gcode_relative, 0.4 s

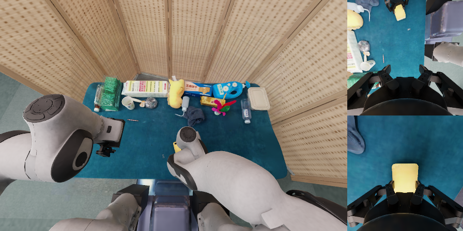R 373 -45 23, 0 1 -100, -94 -35 0, 57. L 329 260 309, -1 1 -100, -100 -1 1, 85. Camera 253 2 853, 37 3 -93, 9 -100 0

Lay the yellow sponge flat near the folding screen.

T1 G91 G1 X1.8 Y0.2 Z0.9 A-0.2 B-0.4 C-0.4 S16.6
